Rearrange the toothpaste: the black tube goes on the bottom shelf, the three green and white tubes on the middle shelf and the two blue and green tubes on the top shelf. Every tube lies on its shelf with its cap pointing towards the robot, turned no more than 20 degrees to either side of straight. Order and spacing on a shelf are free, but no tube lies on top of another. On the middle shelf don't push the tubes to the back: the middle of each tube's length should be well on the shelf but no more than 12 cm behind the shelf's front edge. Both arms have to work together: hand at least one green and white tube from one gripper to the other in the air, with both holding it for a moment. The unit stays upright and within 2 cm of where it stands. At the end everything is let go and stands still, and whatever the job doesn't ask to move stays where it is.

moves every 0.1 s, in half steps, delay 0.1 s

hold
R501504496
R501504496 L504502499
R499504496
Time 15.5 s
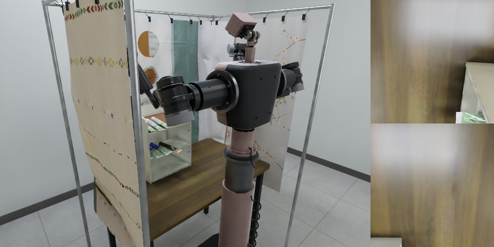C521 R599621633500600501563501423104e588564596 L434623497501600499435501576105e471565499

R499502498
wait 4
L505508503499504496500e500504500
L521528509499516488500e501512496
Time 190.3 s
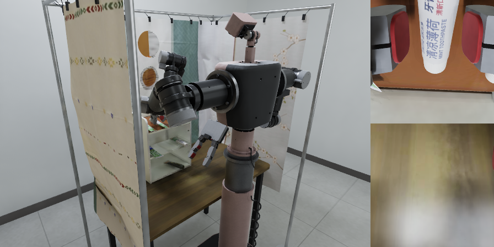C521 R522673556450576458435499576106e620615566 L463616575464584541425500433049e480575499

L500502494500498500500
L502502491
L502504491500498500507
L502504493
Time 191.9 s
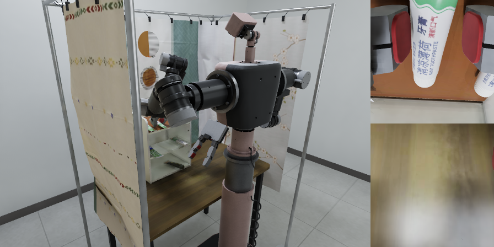C521 R522673556450576458435499576106e620615566 L463619571464584540427500432049e480578497

L499504498500500500474
L499504498
hold
L500504500500500500505
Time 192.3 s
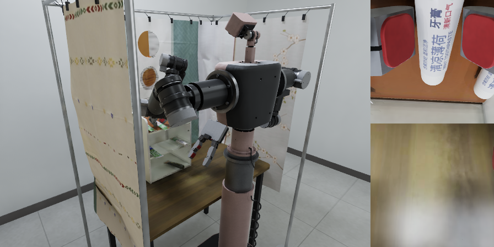C521 R522673556450576458435499576106e620615566 L463619571463584540427500432024e479578497

L500504500
L500502500500500500506
hold
hold
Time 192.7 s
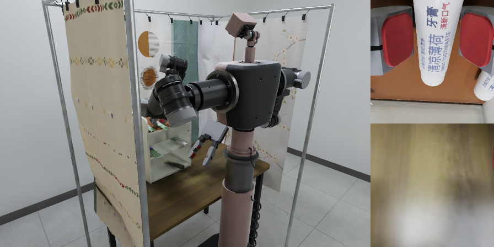C521 R522673556450576458435499576106e620615566 L463620571463584540427500432024e479578497

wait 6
L502496499
L500492500
L500482500
L500474500
L501482502
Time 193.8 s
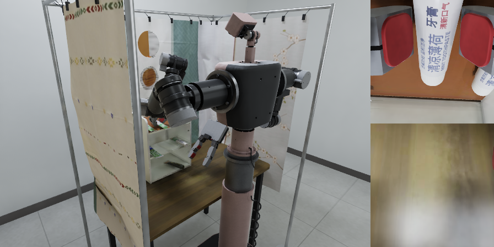C521 R522673556450576458435499576106e620615566 L463618571463584540427500432024e479577498

L501482502
L500476500
L501476502
L501488502
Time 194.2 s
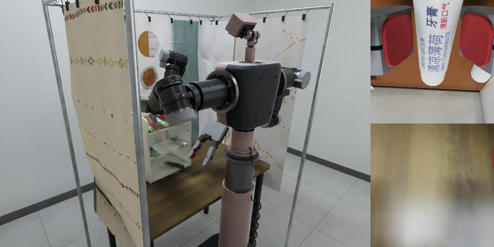C521 R522673556450576458435499576106e620615566 L463614571463584540427500432024e479574499

L500496500
hold
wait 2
L511500501498506501500e502500499
L538500496498524499500e497506497
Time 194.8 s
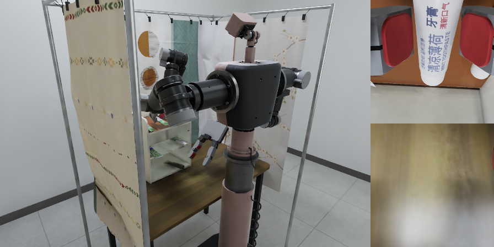C521 R522673556450576458435499576106e620615566 L463613571463584540426500432024e479573499

L571498487498546499500e492516492
L589496476496562501500e489522489
L593496462498572507500e488524487
L585496454500574515500e486526485
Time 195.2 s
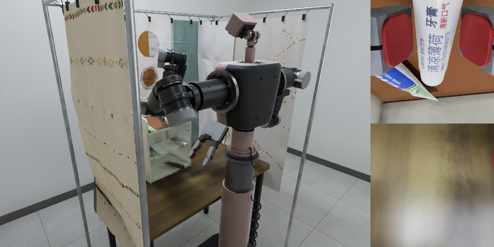C521 R522673556450576458435499576106e620615566 L479612567480585549406497465024e478576498

L569500450501568518500e488524487
L548502456503554518500e491520488
L527504470501532512500e494512493
L509502487499512504500e498504499
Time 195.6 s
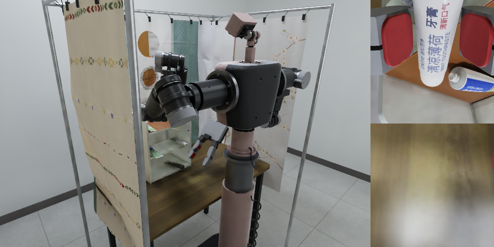C521 R522673556450576458435499576106e620615566 L492612558493583555401485509024e476581495

hold
hold
hold
hold
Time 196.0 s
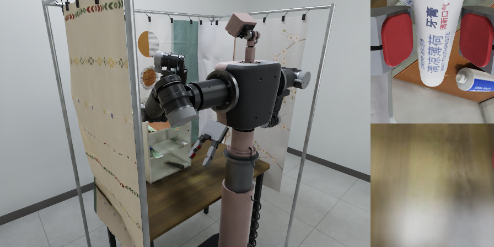C521 R522673556450576458435499576106e620615566 L493612557493583555402484512024e476581495

L502506501e501508496
L511524501497508497500e503524489
L521548501494518493500e506544478
L531570498491522490500e511560466
L536586494490524486500e519570455
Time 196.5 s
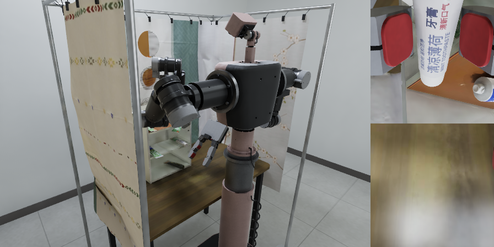C521 R522673556450576458435499576106e620615566 L496619557501585553403487522024e477588491

L538598488490526486500e524576444
L538606481492526486500e530576434
L536608473494524485500e534572428
L532606466494520487500e536564426
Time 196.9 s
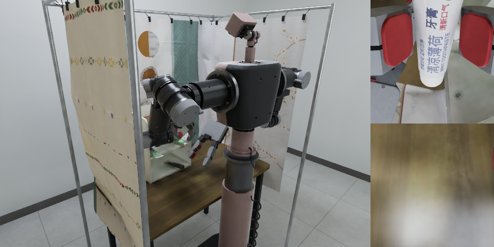C521 R522673556450576458435499576106e620615566 L504639555519587546409498541024e482603480

L529598463495518491500e537552430
L523584465496514493500e533540437
L516566469498510492500e526528451
L511540478499506496500e516516469
